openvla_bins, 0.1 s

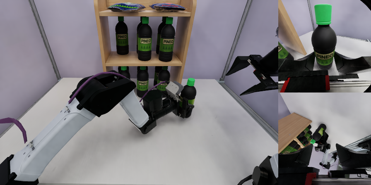R 355 -34 502, -22 56 80, 21 83 -52, 87. L 220 43 648, 86 -39 32, 49 48 -73, 66. Camera 459, 1 -84 -54

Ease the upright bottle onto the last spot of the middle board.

128 128 128 128 128 128 255 127 123 126 130 128 125 74
